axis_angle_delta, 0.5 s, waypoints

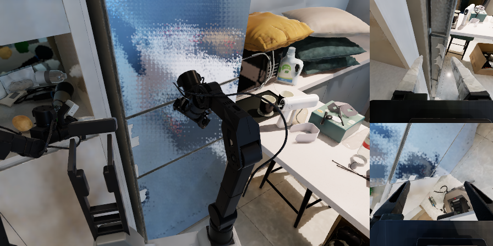R 292 -280 126, 63 5 -77, -49 -74 -45, 101. L 377 58 93, 57 -78 -24, -81 -59 -2, 53. Camera -436 -106 709, 76 -17 -63, -22 -98 0

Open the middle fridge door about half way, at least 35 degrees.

right position: 7.1 4.2 -5.1; rotation: 0.13 0.81 -0.57 19.0
left position: 3.1 -8.1 -8.4; rotation: 0.07 0.14 -0.99 10.1; gripper: 5.2
